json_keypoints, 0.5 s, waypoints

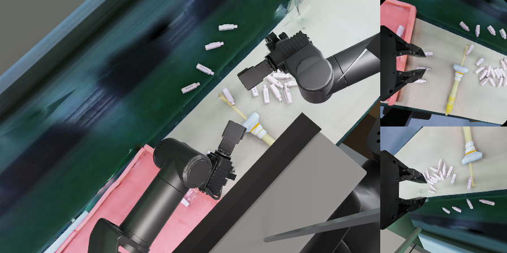R 364 -421 154, 23 -36 -90, 94 -15 31, 49. L 267 -95 51, 9 -25 -96, -96 -30 -1, 42. Camera 160 135 1331, 18 -19 -96, -73 -69 0
{"right": {"points": [335.5, -377.7, 262.2, 331.4, -416.0, 143.5, 396.0, -426.5, 164.6]}, "left": {"points": [257.1, -64.9, 166.2, 237.6, -104.6, 50.4, 297.1, -86.2, 50.8]}}

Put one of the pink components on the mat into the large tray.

{"right": {"points": [335.6, -378.0, 262.3, 330.5, -416.2, 143.4, 396.7, -426.8, 164.7]}, "left": {"points": [243.7, -72.4, 158.7, 218.9, -102.7, 41.1, 279.3, -89.9, 41.3]}}
